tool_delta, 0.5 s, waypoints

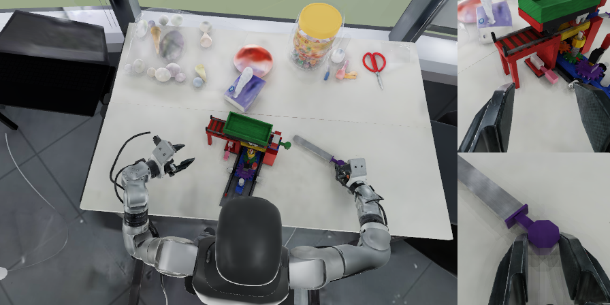R 392 964 362, -15 53 84, 98 -1 18, 24. L -109 835 348, 73 38 56, 61 0 -79, 47. Camera 993, 2 92 39, 100 -2 0

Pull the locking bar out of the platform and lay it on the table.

R493500507500500498486 L500500500500500500501
